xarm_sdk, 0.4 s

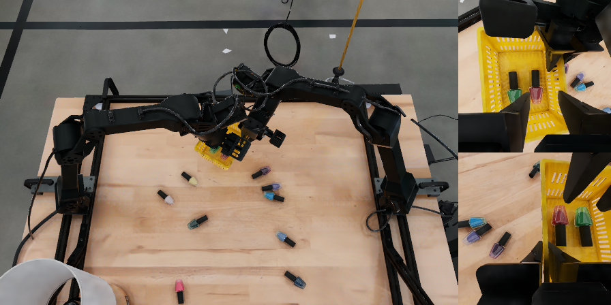R 152 -28 111, -42 41 -81, 50 85 17, 2. L 130 21 160, 18 -32 -93, -58 -80 16, 32. Camera -294 1 1034, 41 1 -91, 0 -100 -1
right.set_servo_cartesian([152.2, -28.3, 111.5, 168.4, -33.9, 155.8])
right.set_gripper_position(23)
left.set_servo_cartesian([129.7, 21.1, 159.5, 170.1, -19.1, -32.7])
left.set_gripper_position(345)

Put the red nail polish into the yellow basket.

right.set_servo_cartesian([152.1, -28.2, 111.6, 168.3, -34.0, 155.9])
right.set_gripper_position(0)
left.set_servo_cartesian([129.8, 20.6, 173.9, 170.1, -19.1, -32.5])
left.set_gripper_position(344)
